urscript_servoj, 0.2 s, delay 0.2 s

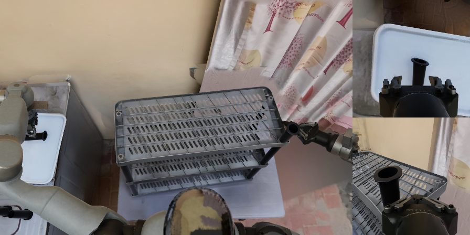R joints -143 14 108 100 69 -13 -59, 433 -369 556, 58 74 -34, 79 -62 0, 0. L joints 126 28 -52 -57 -20 -3 67, 464 684 329, -2 20 -98, -99 -15 -1, 63. Camera -48 53 1510, 45 -1 -89, 2 -100 2
servoj([-2.4935, 0.2360, 1.8920, 1.7494, 1.2072, -0.2207, -1.0341]) # right
rq_move(255) # right
servoj([2.1914, 0.4922, -0.9127, -0.9971, -0.3556, -0.0602, 1.1677]) # left
rq_move(97) # left

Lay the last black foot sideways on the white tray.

servoj([2.0382, 0.6117, -0.9932, -1.2051, -0.5546, -0.0152, 1.0326]) # left
rq_move(96) # left
